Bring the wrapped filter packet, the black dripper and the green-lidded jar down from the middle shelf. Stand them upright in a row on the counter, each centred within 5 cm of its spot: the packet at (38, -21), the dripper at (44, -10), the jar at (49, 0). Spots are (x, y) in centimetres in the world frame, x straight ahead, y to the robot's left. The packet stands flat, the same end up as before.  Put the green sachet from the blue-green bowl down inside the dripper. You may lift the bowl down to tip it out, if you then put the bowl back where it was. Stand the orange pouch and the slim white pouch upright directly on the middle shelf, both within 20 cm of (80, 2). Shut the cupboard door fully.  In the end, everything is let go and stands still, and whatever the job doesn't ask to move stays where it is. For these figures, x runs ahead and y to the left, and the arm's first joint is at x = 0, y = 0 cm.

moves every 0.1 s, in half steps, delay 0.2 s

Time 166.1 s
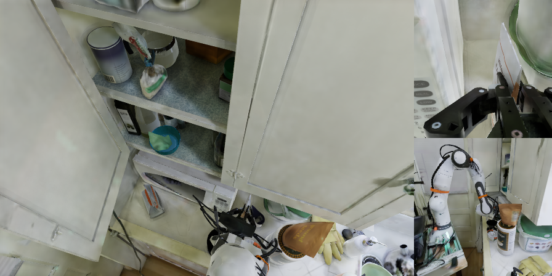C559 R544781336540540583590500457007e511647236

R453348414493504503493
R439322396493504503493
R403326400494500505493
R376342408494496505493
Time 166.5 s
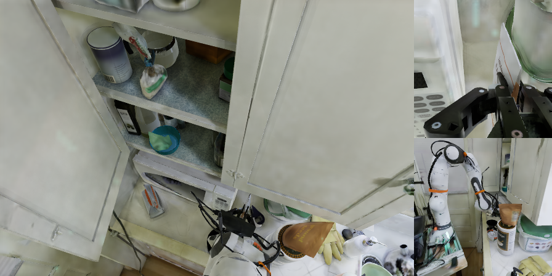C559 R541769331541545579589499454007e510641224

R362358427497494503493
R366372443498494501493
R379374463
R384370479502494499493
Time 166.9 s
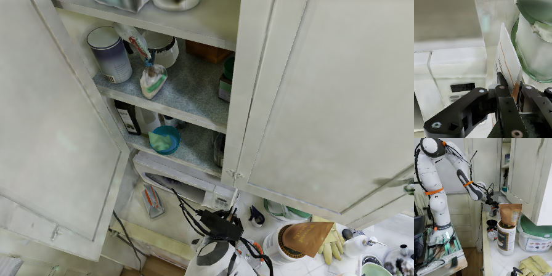C559 R526749324540549578589500454007e509634199

R388356492505494497493
R394348501507494497493
R398340508507496497493
R400338513508496494493
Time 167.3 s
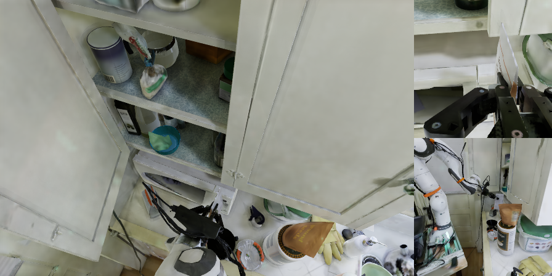C559 R506727322539548579590500456007e506634180

R406338515508498494493
R408340516506498495493
R418338518505500496493
R423334520502500495493
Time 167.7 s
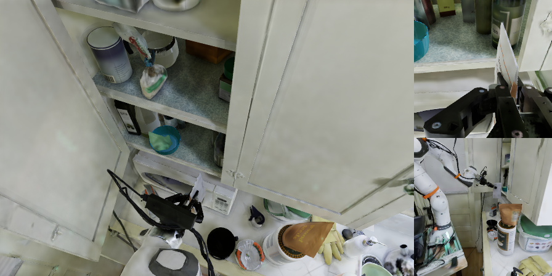C559 R489702326537544582591501459007e506636172

R435330521502500495493
R439328522500498496493
R449328524
R455328527497498497493
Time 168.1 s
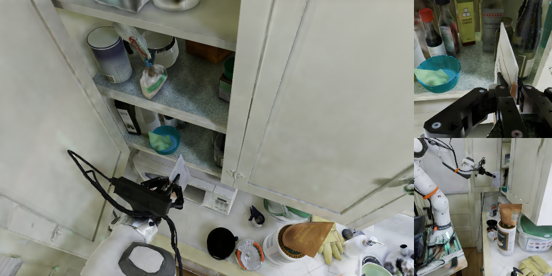C559 R477676329536540584592501460007e507636171

R459328530495498498493
R461328534493496499493
R464330541494496501493
R465332552494496501493
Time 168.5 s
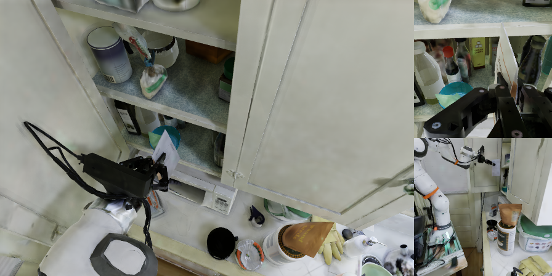C559 R471647331535538586593501462007e507635173

R479360592494500501493
R489386629492502502493
R506442669492506502493
R520484696492508502493
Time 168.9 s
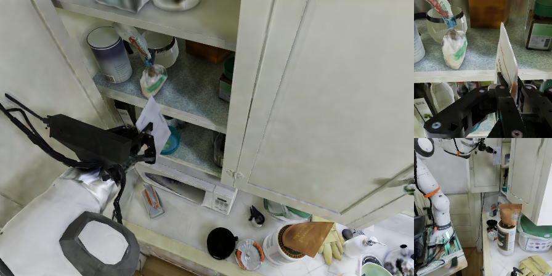C559 R467621337533537587593501464007e505634184

R531512695492508502493
R533518681494510501493
R526514647497508499493
R519508617499506498493
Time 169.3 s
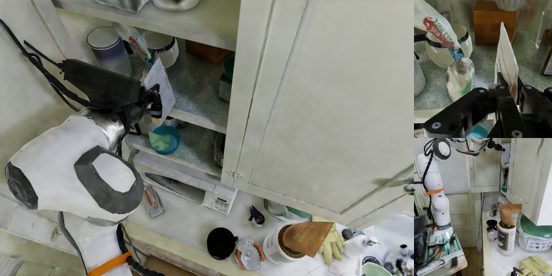C559 R470618358535540585593501462007e501635204

R510510573
R506512541
R504506518
R504506509
